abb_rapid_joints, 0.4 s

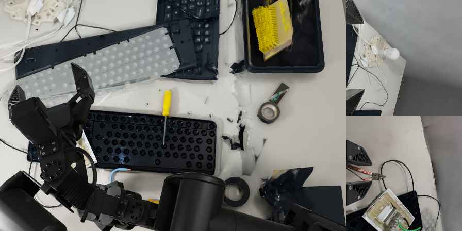R joints -20 -6 64 -116 -22 73 -3, 260 225 67, 21 64 -74, 95 -32 0, 28. L joints 10 26 -5 -142 52 38 55, 478 264 257, 91 23 -34, 29 -95 14, 106. Camera 152 45 1091, 26 -2 -96, -6 -100 0
T_ROB_R: MoveAbsJ [-19.9,-6.5,64.4,-115.8,-21.7,72.6,-2.9], vmax, fine, tool0;
T_ROB_R: g_MoveTo 28.4;
T_ROB_L: MoveAbsJ [10.3,26.0,-4.9,-141.5,52.0,37.5,55.4], vmax, fine, tool0;
T_ROB_L: g_MoveTo 106.3;

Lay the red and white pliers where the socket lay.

T_ROB_R: MoveAbsJ [-22.9,-1.2,71.8,-100.8,-19.8,59.1,-1.1], vmax, fine, tool0;
T_ROB_R: g_MoveTo 0.0;
T_ROB_L: MoveAbsJ [10.4,26.0,-5.0,-141.4,52.1,37.5,55.4], vmax, fine, tool0;
T_ROB_L: g_MoveTo 106.0;
